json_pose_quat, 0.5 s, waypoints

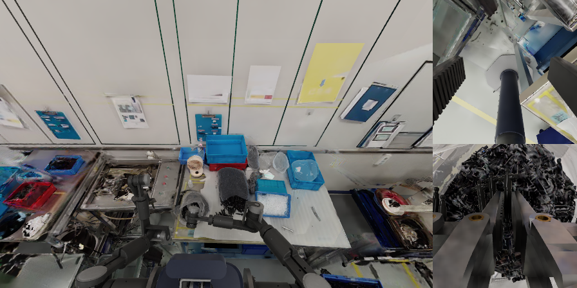R 517 129 88, 64 13 -76, 45 -86 24, 7. L 448 411 161, -6 -2 -100, 64 -77 -3, 74. Camera -49 -49 1315, 70 1 -71, 2 -100 1
{"right": {"position": [0.517, 0.129, 0.088], "rotation": [0.030, 0.900, 0.261, 0.347], "gripper": 0.007}, "left": {"position": [0.448, 0.411, 0.161], "rotation": [0.003, -0.939, -0.342, 0.032], "gripper": 0.074}}

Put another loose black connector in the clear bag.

{"right": {"position": [0.519, 0.129, 0.083], "rotation": [0.029, 0.901, 0.261, 0.346], "gripper": 0.022}, "left": {"rotation": [0.004, -0.939, -0.343, 0.032]}}
